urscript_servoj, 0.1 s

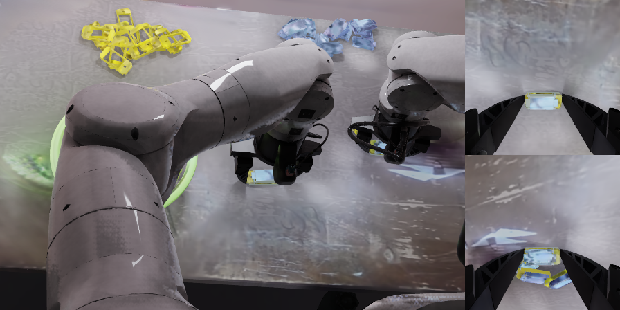R joints -7 -65 -43 -66 -16 -24 50, 474 -233 22, 3 -21 -98, 25 95 -19, 60. L joints 27 -82 5 -59 29 -32 -68, 416 2 13, -7 1 -100, -3 100 1, 74. Camera -4 197 853, 48 -14 -87, -6 -99 13
servoj([-0.1160, -1.1357, -0.7521, -1.1475, -0.2869, -0.4125, 0.8682]) # right
rq_move(84) # right
servoj([0.4684, -1.4327, 0.0831, -1.0249, 0.4987, -0.5576, -1.1947]) # left
rq_move(44) # left

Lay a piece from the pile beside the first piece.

servoj([-0.1161, -1.1358, -0.7522, -1.1458, -0.2870, -0.4140, 0.8677]) # right
rq_move(136) # right
servoj([0.4692, -1.4282, 0.0842, -1.0304, 0.4998, -0.5556, -1.1941]) # left
rq_move(39) # left
